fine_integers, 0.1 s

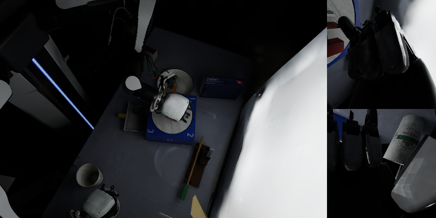R 366 -325 57, -35 4 -94, -14 -99 1, 89, tips 39 129 73, 44 12 81, 26 77 10, 41 75 -2, 54 74 -18. L 443 132 132, 1 -5 -100, 100 -3 1, 40, tips 39 -103 76, 40 -37 80, 23 -72 14, 36 -75 1, 53 -72 -12. Camera 560 -223 948, -18 37 -91, 90 44 0
36634,-32466,5681,-30688,2182,5554,8922,3881,12945,7306,4351,1151,8063,2555,7746,1049,4103,7483,-241,5403,7355,-1819,44297,13168,13208,22218,21594,-522,4021,3863,-10308,7624,3951,-3653,7963,2338,-7244,1447,3641,-7473,68,5256,-7231,-1177

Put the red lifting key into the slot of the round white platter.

36619,-32480,5671,-30691,2183,5561,9400,3891,12903,7309,4369,1221,8066,2556,7746,1050,4103,7483,-241,5401,7355,-1820,44257,13320,12280,22268,21623,-527,0,3857,-10350,7630,3951,-3650,7964,2339,-7244,1448,3641,-7473,68,5257,-7231,-1176
